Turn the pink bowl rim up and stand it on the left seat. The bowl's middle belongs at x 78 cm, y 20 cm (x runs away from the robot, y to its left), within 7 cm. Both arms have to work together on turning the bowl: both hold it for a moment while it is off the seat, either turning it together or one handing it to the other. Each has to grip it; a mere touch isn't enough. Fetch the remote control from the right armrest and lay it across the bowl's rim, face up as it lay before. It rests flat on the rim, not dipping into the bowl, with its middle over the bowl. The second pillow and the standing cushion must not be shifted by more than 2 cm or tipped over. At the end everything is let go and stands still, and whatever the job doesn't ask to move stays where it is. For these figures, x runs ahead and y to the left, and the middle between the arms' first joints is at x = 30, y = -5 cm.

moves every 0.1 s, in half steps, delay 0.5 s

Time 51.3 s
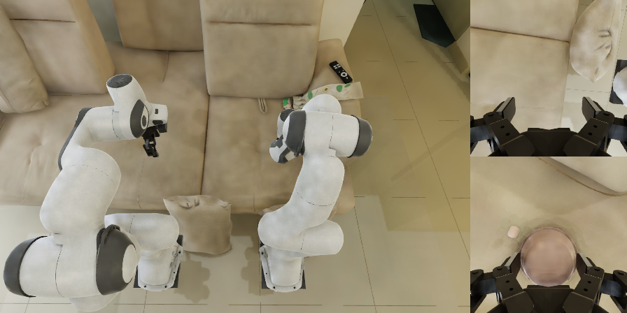C562 R568792422515599508543501410070e560642349 L429722386509599495512494401081e427632272

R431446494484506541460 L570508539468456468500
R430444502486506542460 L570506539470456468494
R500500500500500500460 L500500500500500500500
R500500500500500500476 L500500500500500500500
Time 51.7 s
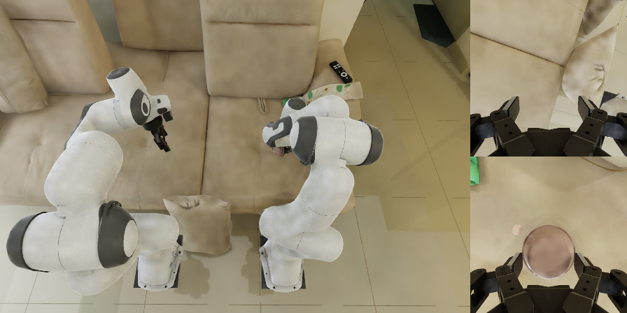C562 R559782422497600502540503408061e562637341 L438723390525596488531481407072e426628282

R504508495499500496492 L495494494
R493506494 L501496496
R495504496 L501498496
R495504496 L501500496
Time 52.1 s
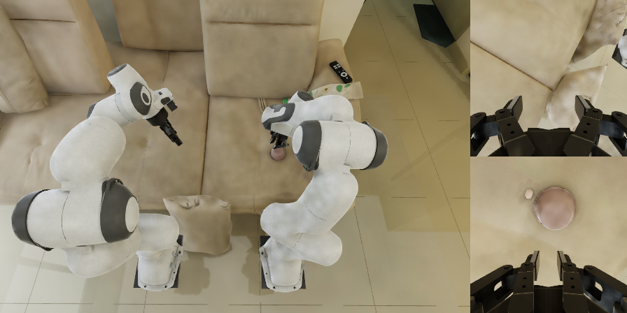C562 R549775421477597495537504407016e562635337 L447724395540590484544465417065e426626292

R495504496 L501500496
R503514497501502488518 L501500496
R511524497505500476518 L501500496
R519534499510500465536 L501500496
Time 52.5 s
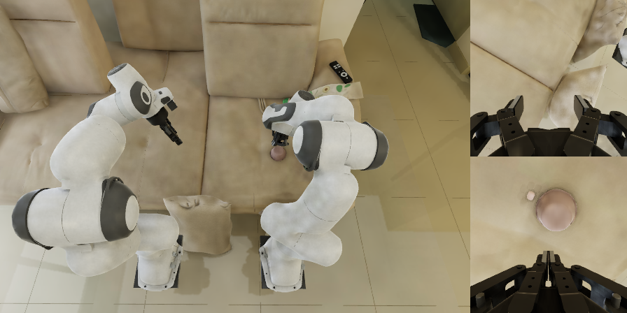C562 R550775421478597496538505408001e563635337 L446724396540590484543466417064e426626292

R523538501513500462523 L501500496
R523540501513500462537 L501500496
R522540502513500462524 L499500496
R524542505515500463538 L499502496
R523544507515500465525 L499502496
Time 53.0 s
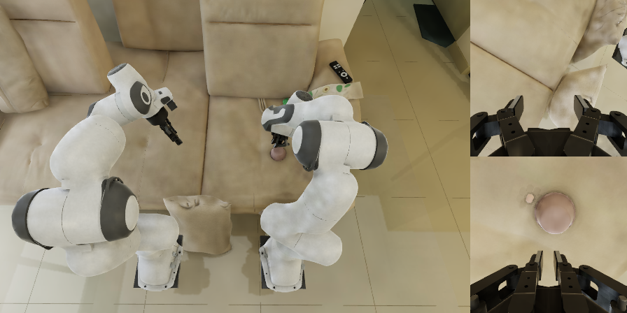C562 R551776421484599497539503408018e562635337 L446724396540590484543466417064e426626292

R517552507512500472528 L499502496
R512558508511500478517
R506564508508500488509
R503564511504502493500
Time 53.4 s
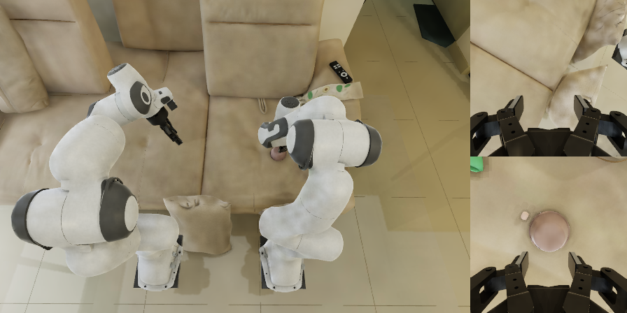C562 R556780420505600502541500409054e559636339 L447723396540590484544466417064e426626292

R500560515
R501544519
R499540523
R500534521
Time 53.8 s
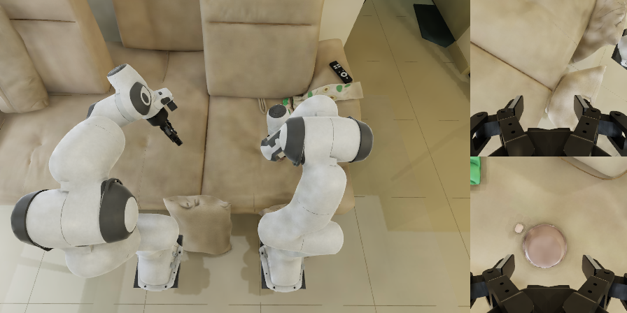C562 R559786420520598508542499409085e556638343 L447724395540590484544466417064e426627292

R500532521
R499534518
R499534518
R499534518
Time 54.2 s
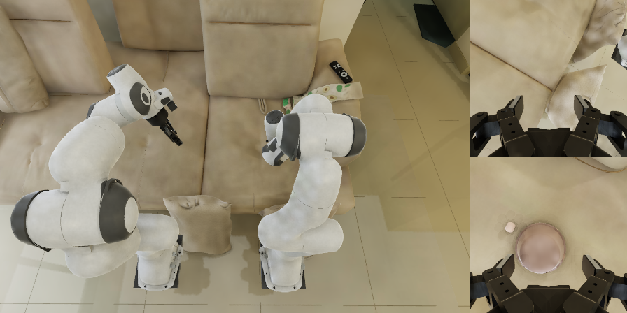C562 R559793419522597507542497409085e555641348 L447724395540590484544466417064e426627291

R499532518
R499526518
R499520518
R499516518
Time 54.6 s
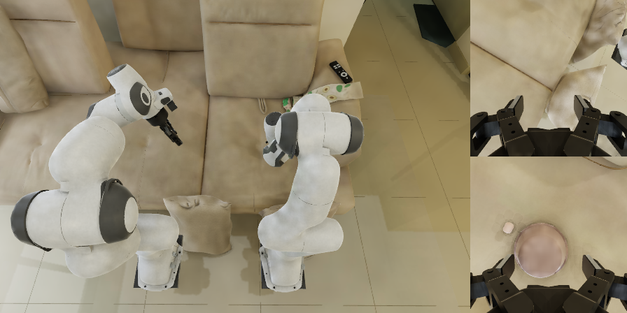C562 R559795419522597507542497409085e554643350 L447724395540590484544466417064e426627291

R499512518
R500512515
R499510510
R498506506
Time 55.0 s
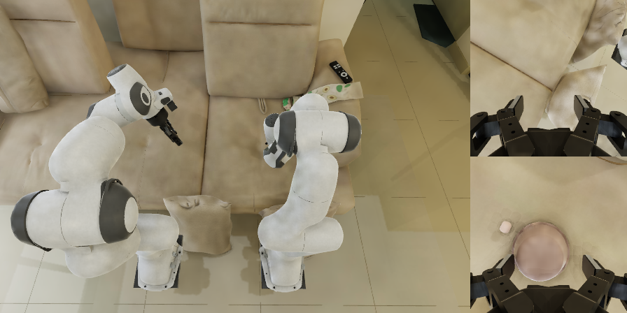C562 R559798419522597507542497409085e554644353 L447724395540590484544466417064e426627291

hold
hold
R501496498
R501496498
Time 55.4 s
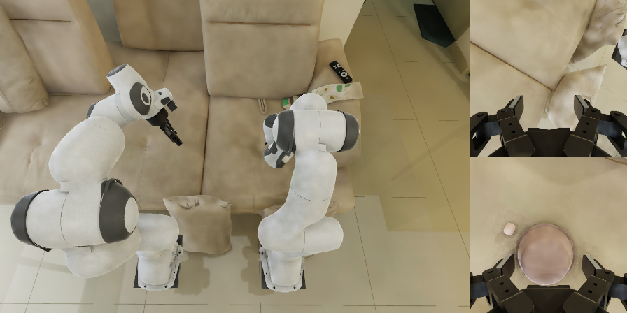C562 R559799421522597509542499409085e553646354 L447724395540590484544466417064e426627291

R501496498
R501496498
R501496498
R501496498
